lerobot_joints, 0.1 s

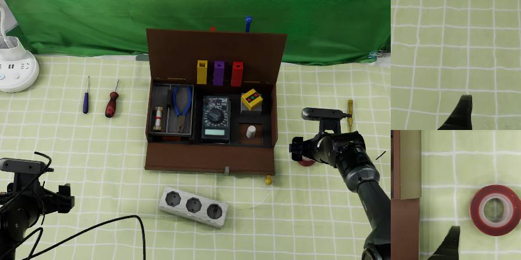R joints 8 104 -69 -3 38 10, 412 -247 84, 34 1 -94, 3 -100 0, 76. L joints 12 55 -40 -11 44 20, 247 331 173, 56 0 -83, 1 -100 1, 72. Camera 11 9 1027, 42 3 -91, 7 -100 0
{"right_j1.pos": 8.4, "right_j2.pos": 103.6, "right_j3.pos": -68.8, "right_j4.pos": -2.9, "right_j5.pos": 38.0, "right_j6.pos": 9.7, "right_grip.pos": 76, "left_j1.pos": 12.4, "left_j2.pos": 55.3, "left_j3.pos": -39.5, "left_j4.pos": -11.1, "left_j5.pos": 44.4, "left_j6.pos": 19.8, "left_grip.pos": 72}

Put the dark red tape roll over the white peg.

{"right_j1.pos": 8.5, "right_j2.pos": 104.4, "right_j3.pos": -69.0, "right_j4.pos": -3.2, "right_j5.pos": 37.6, "right_j6.pos": 9.9, "right_grip.pos": 78, "left_j1.pos": 12.4, "left_j2.pos": 55.3, "left_j3.pos": -39.5, "left_j4.pos": -11.1, "left_j5.pos": 44.4, "left_j6.pos": 19.8, "left_grip.pos": 73}
